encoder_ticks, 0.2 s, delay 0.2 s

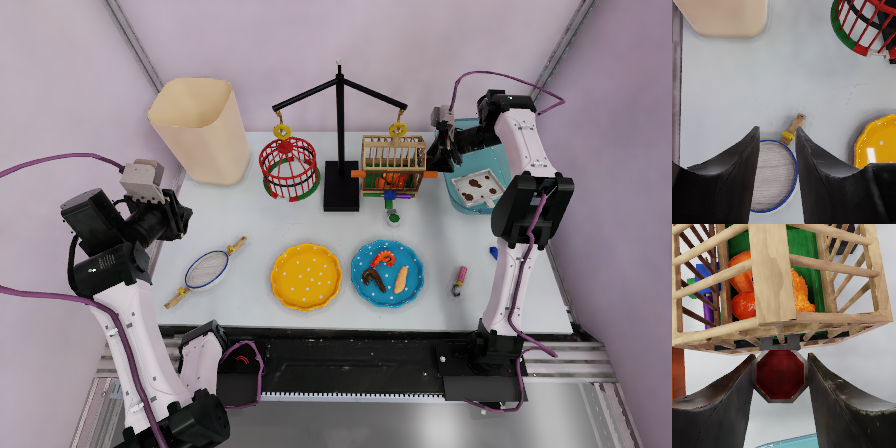R joints -4 133 130 -82 -58 -86, 467 -207 181, 12 85 -51, 99 -12 3, 36. L joints 30 47 58 -43 32 18, 249 354 285, 90 -11 -42, -12 -99 0, 25. Camera -123 9 849, 51 3 -86, 1 -100 -3
2004,3557,3529,1112,1386,1074,36,2385,2585,2708,1564,2416,2248,25

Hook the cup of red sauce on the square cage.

2013,3589,3582,1074,1384,1047,0,2385,2585,2708,1564,2416,2248,25
